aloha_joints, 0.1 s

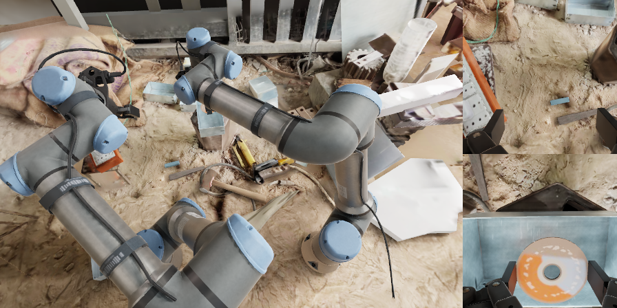R joints -42 -115 -69 -86 91 -49, 547 108 256, -1 0 -100, 99 11 0, 71. L joints -45 -53 -112 -84 71 39, 371 371 408, 46 2 -89, 3 -100 0, 88. Camera -146 21 1004, 52 0 -85, -4 -100 -3
[-0.779, -0.932, -1.954, -1.462, 1.244, 0.685, 1.00, -0.735, -2.014, -1.204, -1.496, 1.581, -0.856, 0.81]

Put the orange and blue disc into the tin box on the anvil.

[-0.779, -0.932, -1.954, -1.462, 1.244, 0.685, 1.00, -0.735, -2.019, -1.241, -1.456, 1.581, -0.857, 0.69]
